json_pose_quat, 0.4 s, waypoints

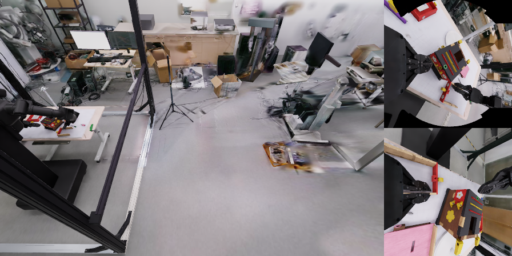R 303 -163 26, -8 71 -70, 99 10 0, 7. L 270 68 113, 52 -46 -72, -73 -67 -10, 0. Camera -1253 -1711 1713, 67 -1 -74, -2 -100 0
{"right": {"position": [0.303, -0.163, 0.026], "rotation": [0.288, -0.618, -0.685, -0.259], "gripper": 0.007}, "left": {"position": [0.270, 0.068, 0.113], "rotation": [0.106, 0.841, -0.391, 0.360], "gripper": 0.000}}

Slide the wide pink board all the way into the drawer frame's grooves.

{"right": {"position": [0.305, -0.162, 0.056], "rotation": [0.290, -0.618, -0.683, -0.260], "gripper": 0.000}, "left": {"position": [0.278, 0.054, 0.149], "rotation": [0.105, 0.840, -0.392, 0.359], "gripper": 0.015}}
